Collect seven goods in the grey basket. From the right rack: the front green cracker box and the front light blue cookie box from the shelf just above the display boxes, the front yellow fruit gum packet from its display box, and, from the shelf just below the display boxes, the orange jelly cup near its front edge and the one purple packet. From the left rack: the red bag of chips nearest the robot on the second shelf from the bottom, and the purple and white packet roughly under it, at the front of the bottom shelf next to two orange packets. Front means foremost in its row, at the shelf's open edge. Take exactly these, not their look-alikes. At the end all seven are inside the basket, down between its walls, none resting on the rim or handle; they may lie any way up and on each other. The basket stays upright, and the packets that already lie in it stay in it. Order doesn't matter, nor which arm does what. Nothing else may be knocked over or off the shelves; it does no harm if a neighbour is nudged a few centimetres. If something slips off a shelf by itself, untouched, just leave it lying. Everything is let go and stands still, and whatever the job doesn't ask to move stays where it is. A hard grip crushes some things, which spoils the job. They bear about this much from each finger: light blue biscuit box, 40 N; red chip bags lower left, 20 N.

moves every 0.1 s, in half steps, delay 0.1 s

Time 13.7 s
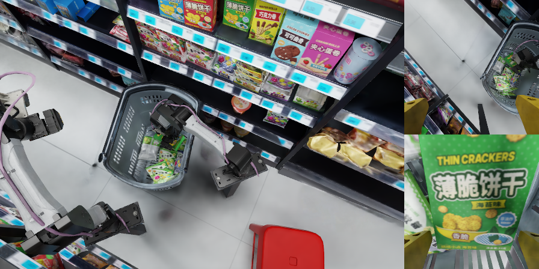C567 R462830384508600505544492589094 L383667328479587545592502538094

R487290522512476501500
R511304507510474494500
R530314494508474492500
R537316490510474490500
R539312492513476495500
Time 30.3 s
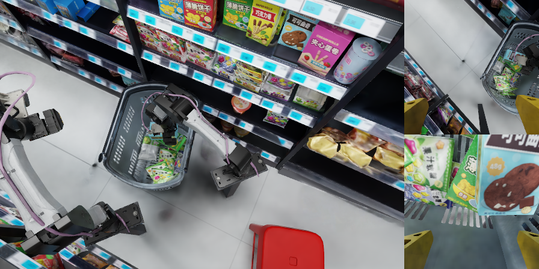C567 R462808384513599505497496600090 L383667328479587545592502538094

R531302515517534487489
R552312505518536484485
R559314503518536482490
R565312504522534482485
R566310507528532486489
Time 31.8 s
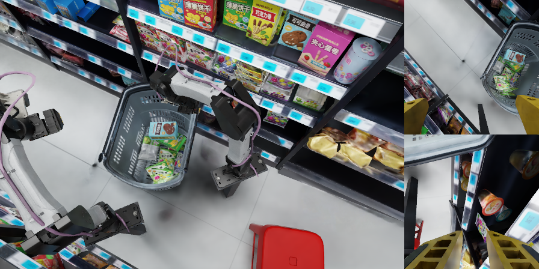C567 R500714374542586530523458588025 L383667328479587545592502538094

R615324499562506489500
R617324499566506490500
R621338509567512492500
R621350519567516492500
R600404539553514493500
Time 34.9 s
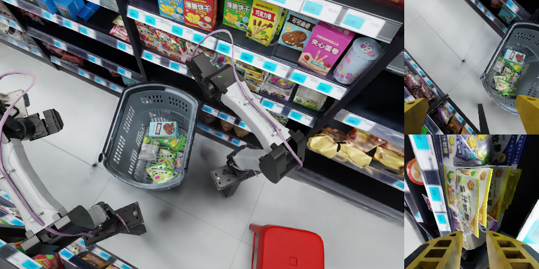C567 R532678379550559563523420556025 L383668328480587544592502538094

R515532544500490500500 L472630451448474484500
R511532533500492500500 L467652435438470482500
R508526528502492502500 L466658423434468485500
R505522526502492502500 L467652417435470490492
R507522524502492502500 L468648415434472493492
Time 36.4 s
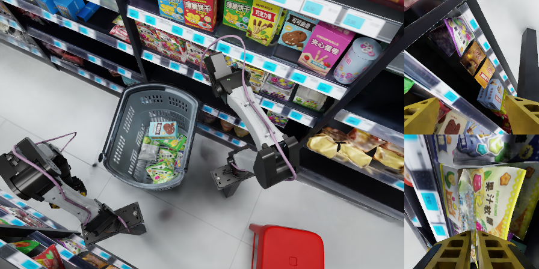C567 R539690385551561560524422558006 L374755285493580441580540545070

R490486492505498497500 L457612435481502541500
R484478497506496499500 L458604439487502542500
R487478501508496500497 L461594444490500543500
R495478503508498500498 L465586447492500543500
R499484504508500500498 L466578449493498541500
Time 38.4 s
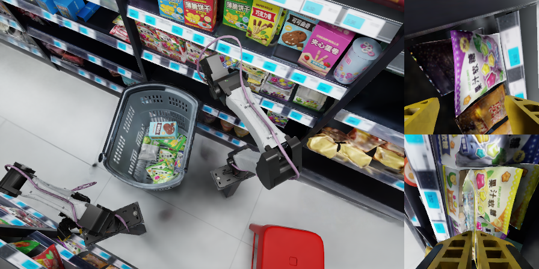C567 R537687384551560562522421557003 L361799258462563432551575542070

L507500497
hold
hold
hold
hold
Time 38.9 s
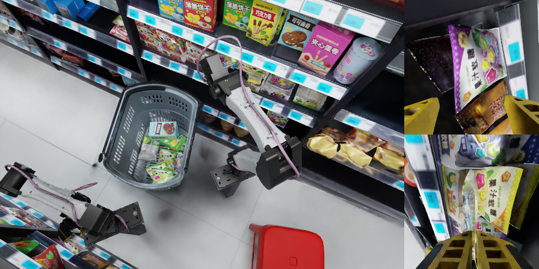C567 R537687384551560562522421557003 L362799257464563432552575541070

hold
R489492485 L484510500505504505500
R480482471 L469520501508508508500
R468472450 L466528498510510508500
R470474434 L462530496510510508500
R468482425492502500498 L459532493510508508500
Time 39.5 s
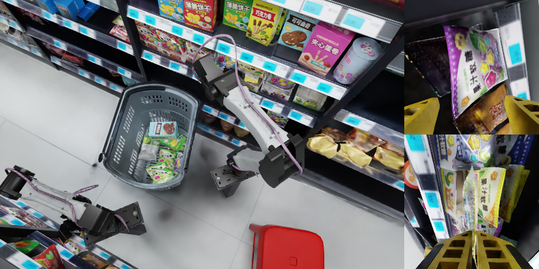C567 R532682381549557566522419554003 L361801255462563432553575540070

R478490415488506497498 L457532488509508506500
R469520428483502492498 L460530487509506506500
R453546442480498489498 L466524488507504506500
R433582462475490482498 L469522491507506506500
R415604475472484479498 L469520493507506506500
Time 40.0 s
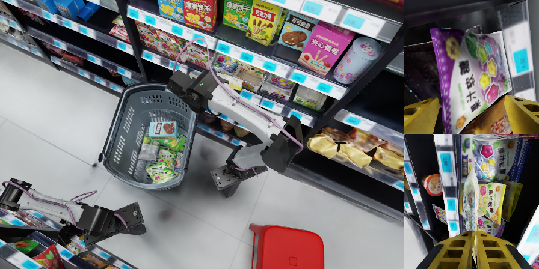C567 R517682372542559569520420556003 L358807250461564433553575541070

R406622479472478477498 L471524492507506504500
R402634480472474477498 L475528492510504502500
R398638479475472482498 L484526498511506498491
R396636481479472485498 L490522506513506497491
R394636480483470486498 L497522514513508495486
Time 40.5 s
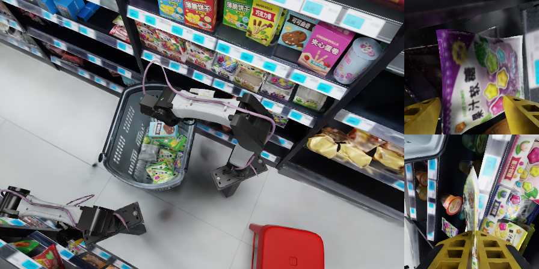C567 R493702372536561571503424564003 L354807246460559430547579539065

R394638478484468488498 L498524516516508493490
R399640475486470491498 L501524515516508491486
R401640476487472493498 L505524515519508488491
R412650472485476495498 L510522519523502487482
R416654471482478498498 L518522520528498486484
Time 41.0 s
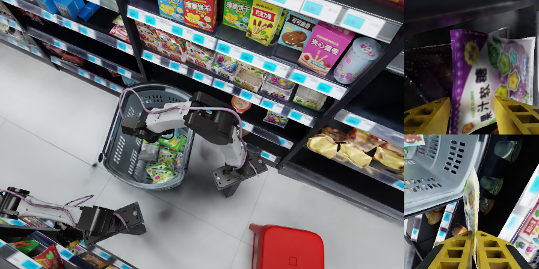C567 R468727370523562575490425565003 L353805245458556428544581538043

R434662467476486499498 L526524532533496489482
R449668464469492499498 L534528542537494490485
R468676458462498498498 L537532553541494493482
R484682453458502497498 L543538563545494492488
R497684450457506499498 L543544565549494492492
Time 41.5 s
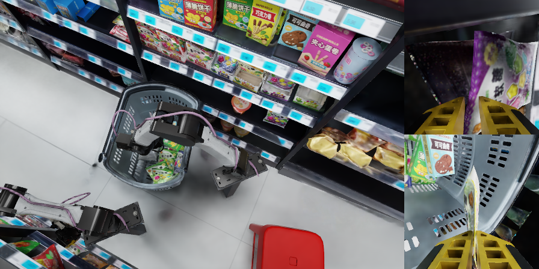C567 R454758366516570570488431571003 L354802247460558429537581545012

R504686448457510501498 L540550566551494491500
R517688451461512500498 L539554564554496489492
R527688455466514498498 L537556564554496489494
R543678471477514493498 L535556555549500484500
R555668484488514489498 L527538537532502487500
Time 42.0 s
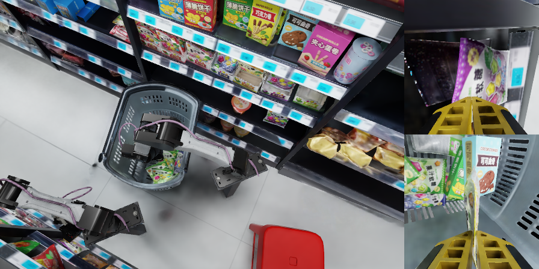C567 R450792361516580557495443582003 L357805254461568438533573560000

R554638489490510488498 L512514521518502494500
R548612488490506488498 L507504514511502496500
R544580487490504488498 L497486512506502501500
R539564488490504488498 L487472513503504505500
R543556483486504489498 L482474515503504507500
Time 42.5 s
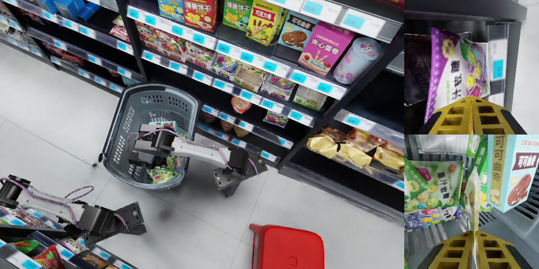C567 R451813361518580558497441581003 L362807256465575443538567564000

R548552478484504488498 L474478517504504509500
R553546473480504487534 L473486512504502509500
R553546473480504489534 L475488511504502509500
R558544472481504485523 L477488511504502509500
R561534475482502482500 L475488511502502509500
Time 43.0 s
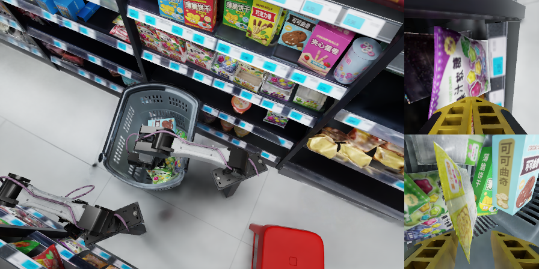C567 R450817362515579559500441580035 L362806257465575443539566564000

R556526478484502482500 L477488509502502509500
R547516484487502485500 L482490508503502507500
R531506490492500488500 L491496504
R517502496497500493500
R507500497
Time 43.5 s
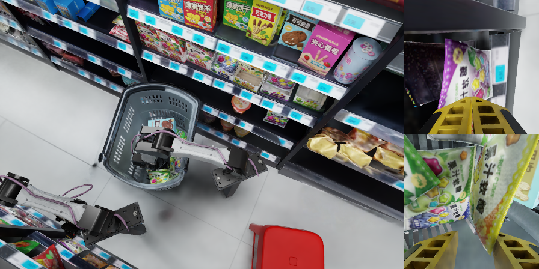C567 R456820359521582552498447585035 L359804258462574445536567565000

hold
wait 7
R497498503
R499498504
R497498503 L508496518497514493500
L516492536494528488500
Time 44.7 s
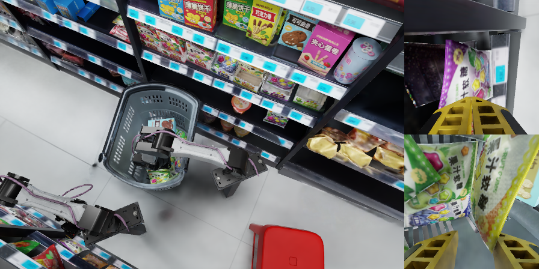C567 R457821359522582552497447585035 L359804258461574445537567564000

L525478524481524494540
L526466504469512501540
L523468470465490511540
L524474448466476515540
L519482451475476513536
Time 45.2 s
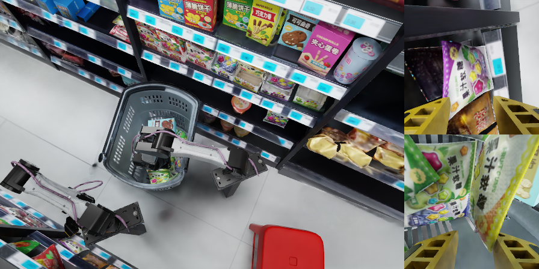C567 R457820359523582553497447585035 L363801262456568442545573551055

L514490464484482509517
L510494475489488504500
L506496481493490503500
L505498485493492503500
L503498486493492503500
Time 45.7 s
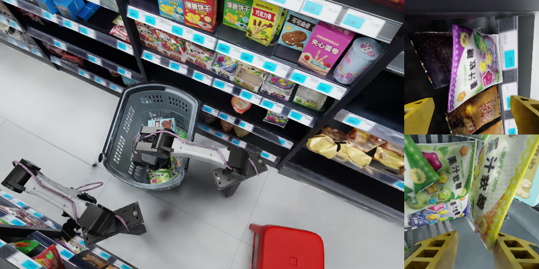C567 R457820359523582553497447585035 L365799258457562435539578549081

L503500488496494501500
L504500491
L506500493
L504500499
L502500500
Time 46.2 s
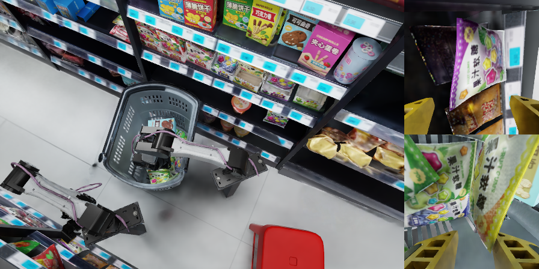C567 R457820359522582553497447585035 L365799257459560432537579548081

hold
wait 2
L494512490498502502500
L488522479497500503500
L482530469495500505500
L470528469496500507500
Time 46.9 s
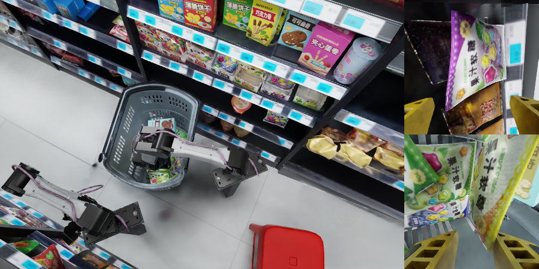C567 R457820359522582553497447585035 L366802254460560430537580548081

L461522475498504510500
L455518480500506508500
L456516484500506508500
L458514487503506507500
L461520489505508505500
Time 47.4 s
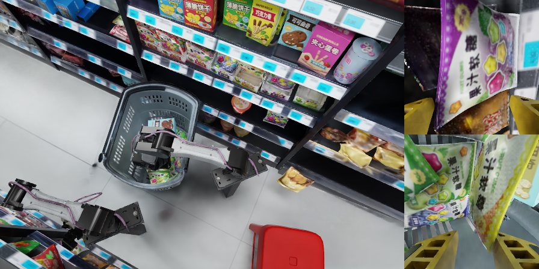C567 R457820359522582553497447585035 L364806247461557427535582545081

L464520488505508503500
L468514497505508503500
L472506506505508503500
L475502511505508505500
L477502511507506506500
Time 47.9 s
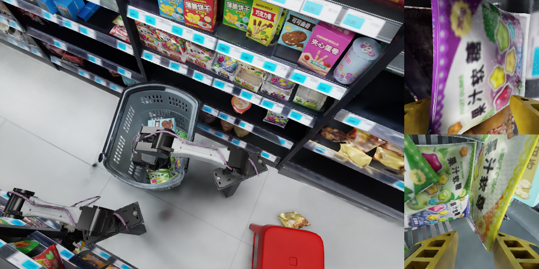C567 R457820359522582553497447585035 L361809244461557427536582545081

L479502512507506506500
L481502510507506506500
L482502508505504505500
L487500505503502503500
L493500503
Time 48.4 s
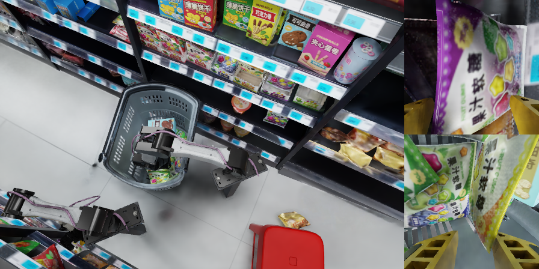C567 R457820359522582553497447585035 L359809245458557430535582546081

hold
hold
hold
L500498500500500500493
L500498500500500500493
L498496500500500500485
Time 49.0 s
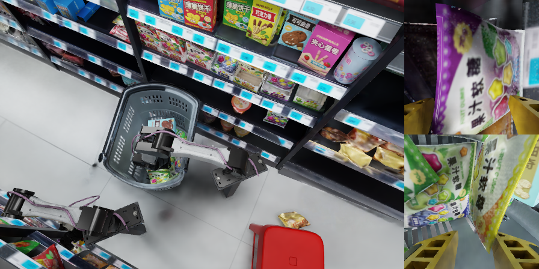C567 R457820359522582553497447585035 L359810245458558430535581546077

L500498500500500500488
L498494500502500500482
L498494500504500499488
L502496500507498495485
L508502502510496494490
